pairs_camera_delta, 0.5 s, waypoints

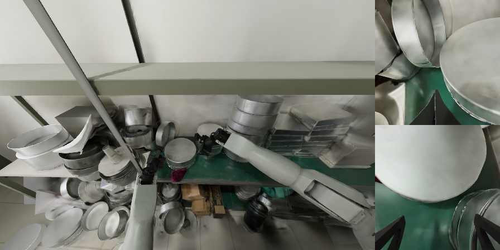R 89 162 739, -50 48 72, 26 -72 65, 88. L -186 202 716, 5 -22 97, 94 33 2, 0. Base. Camera 730, -1 -80 -60

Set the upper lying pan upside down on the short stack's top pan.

R: position x=-7 y=+16 z=+4 rotation rx=-0.7 ry=-1.5 rz=-1.1 grip=+1 | L: position x=-5 y=-4 z=+13 rotation rx=-2.3 ry=+3.1 rz=-3.1 grip=+1 | base forward=+0 left=+0 turn_left=+0.0
